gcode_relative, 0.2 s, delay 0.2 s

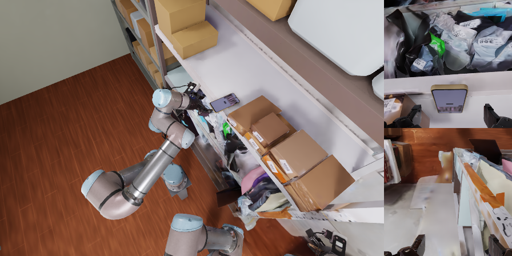R 380 -334 520, 47 4 -88, -2 100 3, 88. L 325 441 606, 76 -9 -64, 11 99 0, 87. Camera -21 34 1403, 23 37 -90, 85 -52 0

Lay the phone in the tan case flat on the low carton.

T2 G91 G1 X4.3 Y-1.4 Z-10.3 A-0.4 B-3.7 C0.7 S87.6
